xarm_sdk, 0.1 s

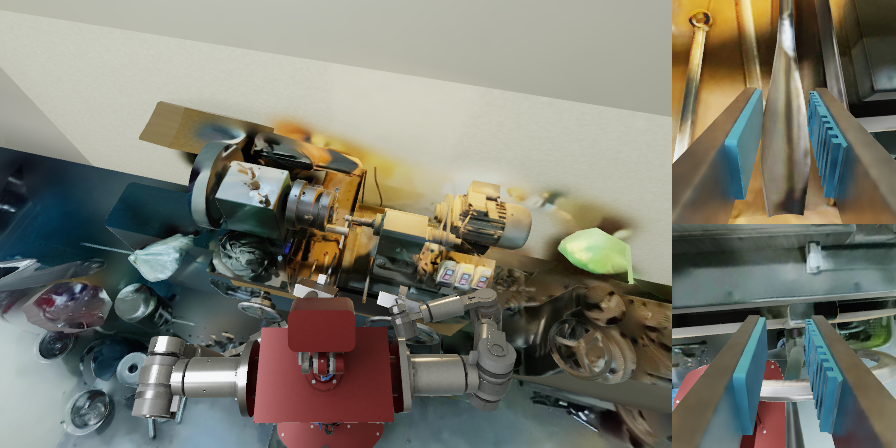R 309 -270 80, 35 -21 -91, -34 -94 9, 20. L 395 15 39, 57 -23 -79, -33 -94 3, 24. Camera -92 -20 1406, 48 -1 -88, -1 -100 0
right.set_servo_cartesian([309.3, -269.7, 79.6, 174.7, -23.8, -17.7])
right.set_gripper_position(227)
left.set_servo_cartesian([395.4, 15.1, 39.4, 177.6, -37.6, -17.9])
left.set_gripper_position(278)

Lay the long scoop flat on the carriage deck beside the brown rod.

right.set_servo_cartesian([309.2, -269.5, 79.5, 174.8, -23.9, -17.8])
right.set_gripper_position(223)
left.set_servo_cartesian([395.4, 15.4, 52.0, 177.7, -37.7, -18.4])
left.set_gripper_position(181)
